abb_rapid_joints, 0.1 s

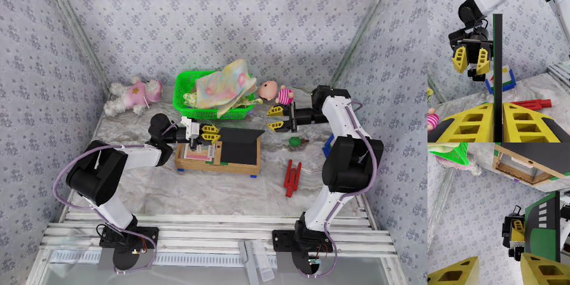R joints -7 104 90 -77 -72 65, 350 -182 243, 12 94 -33, -92 -2 -38, 30. L joints -28 96 43 64 65 8, 279 -5 248, -2 -100 8, -95 0 -31, 6. Camera -171 -8 869, 56 2 -83, 3 -100 -1
T_ROB_R: MoveAbsJ [-7.1,103.6,89.8,-76.9,-71.7,65.0], vmax, fine, tool0;
T_ROB_R: g_MoveTo 30.0;
T_ROB_L: MoveAbsJ [-28.1,95.6,43.2,64.0,65.1,8.0], vmax, fine, tool0;
T_ROB_L: g_MoveTo 5.8;

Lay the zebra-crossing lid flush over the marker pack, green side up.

T_ROB_R: MoveAbsJ [-7.6,102.8,89.5,-81.6,-74.4,64.4], vmax, fine, tool0;
T_ROB_R: g_MoveTo 30.3;
T_ROB_L: MoveAbsJ [-28.2,97.2,43.6,64.9,65.9,9.6], vmax, fine, tool0;
T_ROB_L: g_MoveTo 0.0;
